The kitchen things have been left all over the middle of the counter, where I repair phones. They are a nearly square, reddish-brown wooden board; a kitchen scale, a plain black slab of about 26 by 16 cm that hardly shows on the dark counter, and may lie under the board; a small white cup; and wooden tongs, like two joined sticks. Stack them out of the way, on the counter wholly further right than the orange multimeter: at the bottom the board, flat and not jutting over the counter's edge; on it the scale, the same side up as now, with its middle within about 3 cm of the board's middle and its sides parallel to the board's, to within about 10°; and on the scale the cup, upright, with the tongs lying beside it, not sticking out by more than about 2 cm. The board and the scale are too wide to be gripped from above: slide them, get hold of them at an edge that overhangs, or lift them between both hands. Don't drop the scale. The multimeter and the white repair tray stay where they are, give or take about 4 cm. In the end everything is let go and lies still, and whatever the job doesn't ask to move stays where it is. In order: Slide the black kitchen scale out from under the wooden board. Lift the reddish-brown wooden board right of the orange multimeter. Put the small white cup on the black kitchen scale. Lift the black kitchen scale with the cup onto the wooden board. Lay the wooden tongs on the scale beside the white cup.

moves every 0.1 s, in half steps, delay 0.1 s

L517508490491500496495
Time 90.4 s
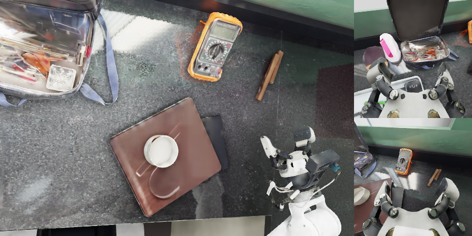C565 R645664246483522596599501517121e629695129 L473664259530527591595500468121e480691142

R498502499 L536518480484500491495
R492514488488496504495 L573530463472504484484
R485528479476494505495 L597544449460504477487
R479538468465490507491 L608544443458504476480e496498477
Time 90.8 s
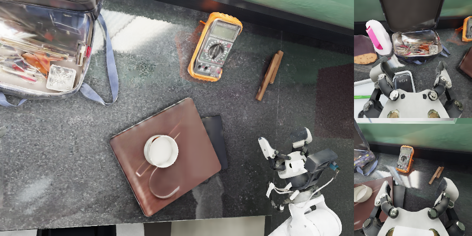C565 R643667244480530593598505519117e633694128 L485671252534542584594483470106e483691140

R471550460457486510493 L610544441458504476486e482496475
R470550457454486512490e583466487 L609550441455506477479
R470554457452486511493e593458484 L610548441455506477486
R473562454449484507490 L610544443456506475480e463494496
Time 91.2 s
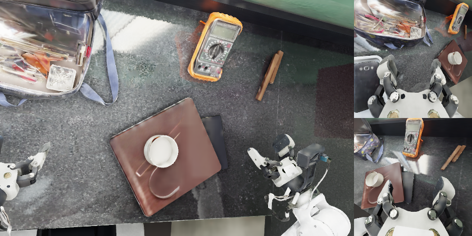C565 R637677235468556576595522524105e645688128 L507681240545560566588457480081e481691137

R471560456451484510493 L610544441456506475486e438490498
R470554457452486511489e597428490 L605554439454506479479
R474560453451484510492e598418493 L607554440455506477486
R478560454453486509490 L599548443457506478482e493498508
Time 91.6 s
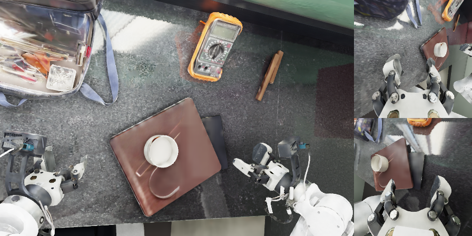C565 R631687228456573552590537524094e659679127 L527689230557568546579439493060e476690137

R480554459456488508494 L592542449461506480488e497500507
R484536472469490507495e545446516 L565532464473504487489
R492524482480494502500e534454512 L545522475482502491494
R497514490489498500500 L522510488492500494500e490498504
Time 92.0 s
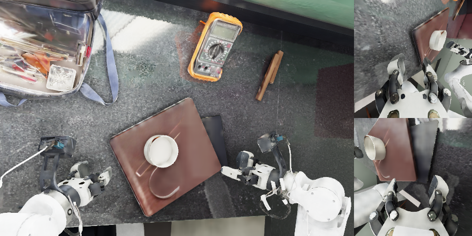C565 R627696220448581527585549519085e670668129 L543697221567569528570429507042e477690138

R501504498 L509504495e481496505
L498504499
hold
hold
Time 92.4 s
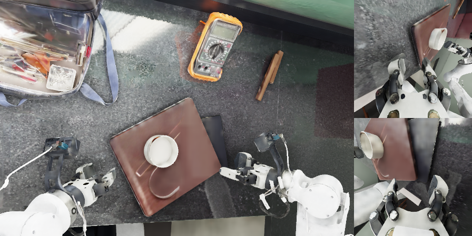C565 R627697220448582525585549518085e672665130 L545698220568569526569428509041e475690138

hold
R500506500
R499512502
R500514500e519470497
R500514500500498500500e526460495
R506518496
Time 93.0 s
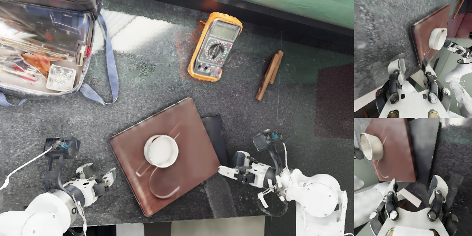C565 R626699221447581525585549519085e674663129 L545698220568569526569428509041e475690138

R502516496
R501514498e518468499
R500516500e522458500
R504516495
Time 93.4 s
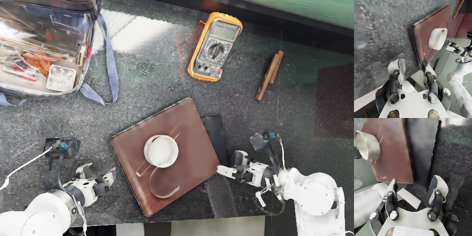C565 R626701221447581525585549519085e676658129 L545698220568569526569428509041e475690138

R500516496
R501516498e510478502
R501514498e512474503
R503514497
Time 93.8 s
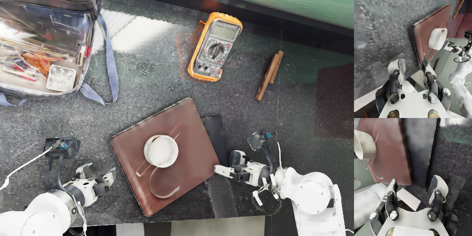C565 R627704220447581525585549519085e678654129 L545698220568569526569428509041e475690138

R499516497
R499516497
R500500500500500500500
R500500500
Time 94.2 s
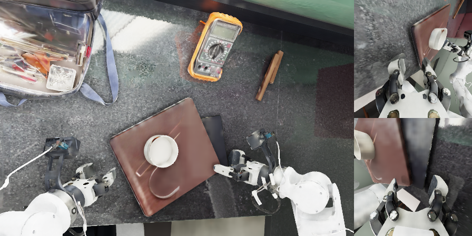C565 R627705221447581526585549520084e679652129 L545698220568569526569428509041e475690138

R500500500
hold
hold
hold
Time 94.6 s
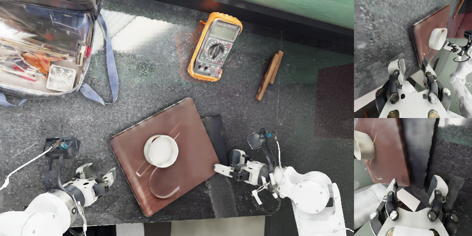C565 R627704221448581525585549520084e679652129 L545698220568569526569428509041e475690138

R492496493
R487492488
R480492490
R476496495
R471498490500506500500e506484496
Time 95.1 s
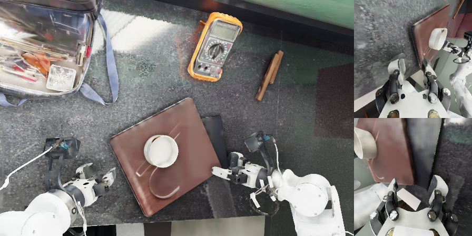C565 R624704219448582525585549519084e679652128 L545698220568569526569428509041e475690138

R466498484499512502500e506482485
R455498473499512502500
R451498471499514502500
R449498471499516502500
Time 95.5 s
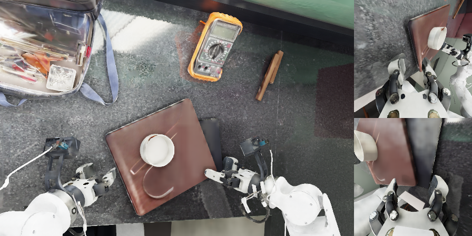C565 R618704216452582531587548508085e679650125 L545698220568569526569428509041e475690138

R449498471501516503500
R453498472501512503500
R459496474501510503500
R475496488501506503500
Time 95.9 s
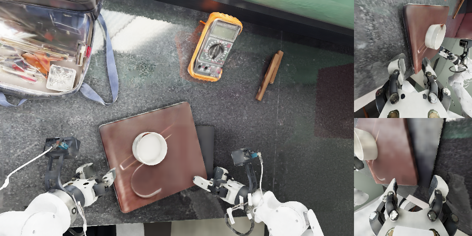C565 R611704212455582536588548498085e678653121 L545698220568569526569428509041e475690138

R485496494
R494496498
R494496498
R494496500
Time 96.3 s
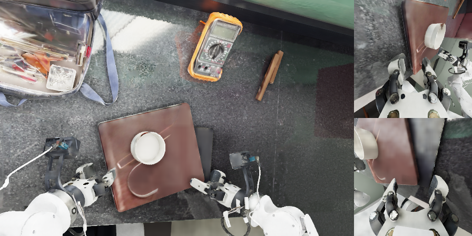C565 R609704211456582537587549496085e677654120 L545698220568569526569428509041e475690138

R494498500
R494498498
R496498498
R496498498
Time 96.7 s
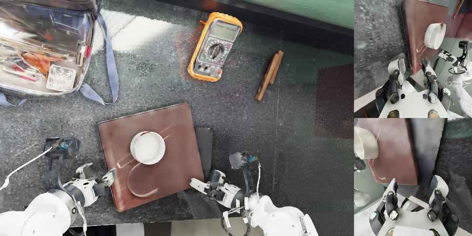C565 R609704211455582537587549497085e677654120 L545698220568569526569428509041e474690139

Le472494510
Le445484518
Le434480523
Le433474527
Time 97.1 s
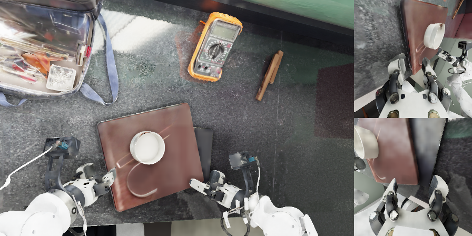C565 R609704211455582537587549497085e677654120 L545698220568568526569428509041e469688140

Le427468531
L496504498e424462534
L494504498e420456536
L494506498e421450539
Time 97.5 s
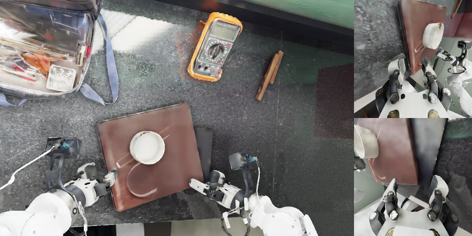C565 R608704211455581537587549497085e677654119 L546697220569568526568428508041e457683146

L494506500e425446541
L492506499e427442541
L492506499e431436543
L492508499e434432544
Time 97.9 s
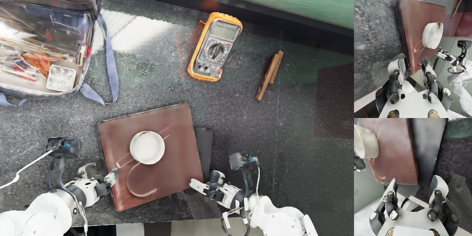C565 R608704211455581537587549497085e677654119 L546697220569568526569428507041e447675152

L491508501e438428546
L491506501e442424547
L488506502e445420549
L488506504e451418547
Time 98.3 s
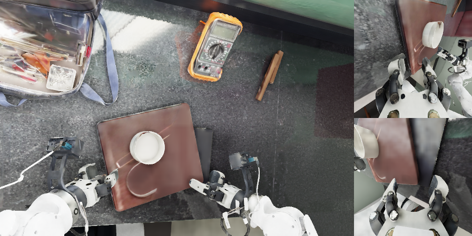C565 R608704211455581537587549497085e677654119 L546697219569568525569428507041e439667158

L488506504e463430539
L488506504497494501500
L490504504496494500500
L492502503
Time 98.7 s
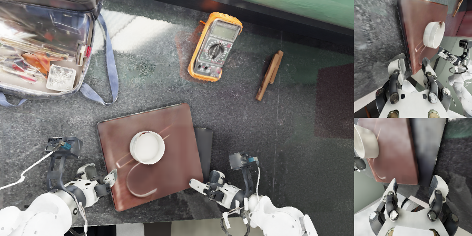C565 R608704211455581537587549497085e677654119 L546698219568569526569428507041e435659163

L495502502
hold
hold
hold
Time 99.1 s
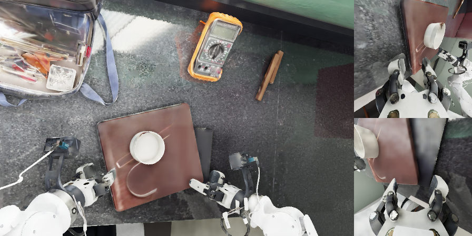C565 R608704211455581537587549497085e677654119 L545698220568569526569428509041e434657164

hold
hold
hold
R511496500
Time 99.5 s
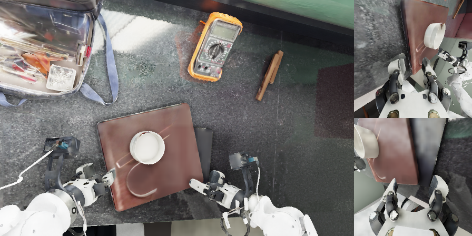C565 R608704211455581537587549497085e677654119 L545698220568569526569428509041e433657164

R522492498
R519478506501500498491
R511464515501498498492
R497476549508492497487
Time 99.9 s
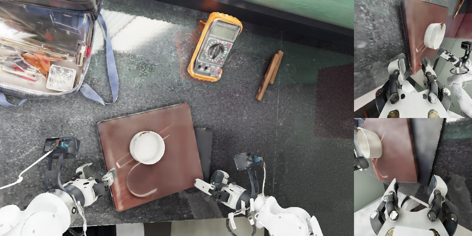C565 R610698212453580537586550499077e677653122 L545698220568569526569428510041e433656164

R492498579513488495490 Le495488507
R490510587511488494486 L502506501e496490509
R490506593516488493491 L503514503
R484502586514488497489 L511526509
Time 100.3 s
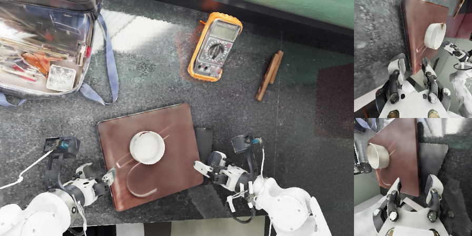C565 R607698226452578540587547511063e678654133 L545699220568569526569429510041e433656165

R486504576510490497492 L520534510
R488510549507494499494 L525528508
R489516526 L526518504
R488516508 L526506504
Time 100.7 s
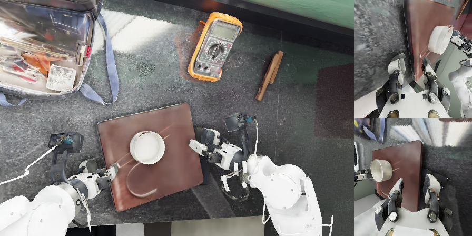C565 R603699239450575542586546521053e673663143 L549705222568569526569429510041e437659167

R485512500 L524502504
R486508497 L522498505e511500520
R491506496 L518498503e507496520
R489504495 L516496502
